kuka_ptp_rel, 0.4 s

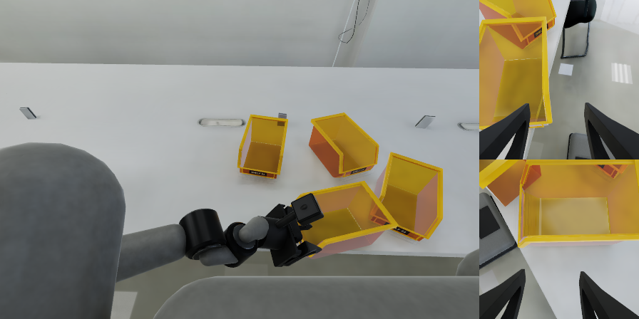R joints 35 76 49 -87 29 0 -85, 389 -532 206, 35 51 -79, 82 -57 0, 50. L joints -14 56 -66 -140 13 24 -12, 291 -90 200, 14 -86 -50, -99 -16 0, 48. Torso joints 708. Base. Camera 65 59 671, 70 0 -72, 0 -100 0

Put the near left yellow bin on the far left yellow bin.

R: GRIP(50.3)
L: GRIP(50.4)
SET_base({forward 19.0, left -2.7, turn_left 0.57})
